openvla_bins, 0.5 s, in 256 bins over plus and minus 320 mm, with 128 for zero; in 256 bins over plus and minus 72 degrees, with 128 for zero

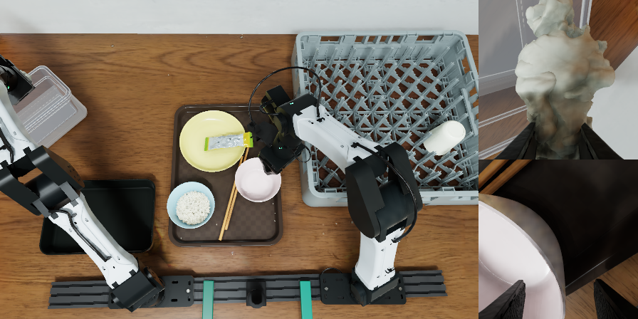R 90 18 905, -18 49 85, 71 -53 46, 45. L -545 -192 850, -23 -16 96, -65 -71 -27, 25. Camera 907, 0 -35 -94

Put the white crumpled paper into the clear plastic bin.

128 128 128 128 128 128 120 127 137 149 120 133 126 54
